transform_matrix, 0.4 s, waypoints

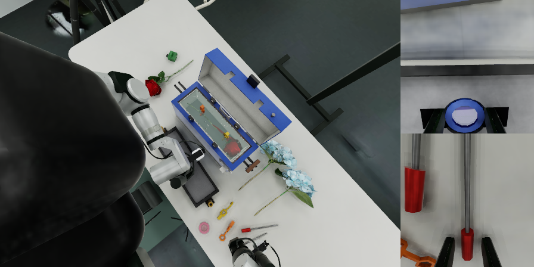R 151 -465 16, -3 1 -100, -22 -98 0, 31. L 169 -50 35, 14 0 -99, -2 -100 0, 45. Camera 202 -124 894, 12 18 -98, 82 -58 0
right matrix: 0.976 -0.215 -0.034 0.151 -0.215 -0.977 0.009 -0.465 -0.035 -0.001 -0.999 0.016; gripper: 0.031
left matrix: 0.990 -0.016 0.142 0.169 -0.016 -1.000 -0.001 -0.050 0.142 -0.001 -0.990 0.035; gripper: 0.045

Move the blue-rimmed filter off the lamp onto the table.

right matrix: 0.976 -0.215 -0.029 0.151 -0.215 -0.977 0.007 -0.464 -0.030 -0.001 -1.000 0.019; gripper: 0.032
left matrix: 0.989 -0.014 0.145 0.169 -0.014 -1.000 0.000 -0.050 0.145 -0.002 -0.989 0.040; gripper: 0.036
